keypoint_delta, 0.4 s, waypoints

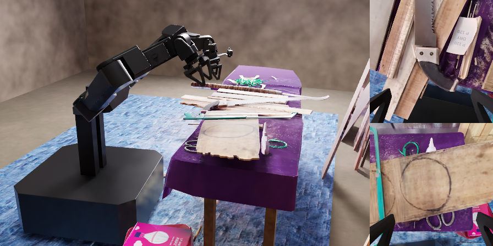R 81 388 1542, 55 82 -18, -30 0 -95, 99. L 157 483 2017, 27 96 1, 4 -1 -100, 99. Base. Camera 661, 0 34 94, 100 0 0

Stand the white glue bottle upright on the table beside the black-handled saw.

R500500500 L500500500500500500500500500 B520497504
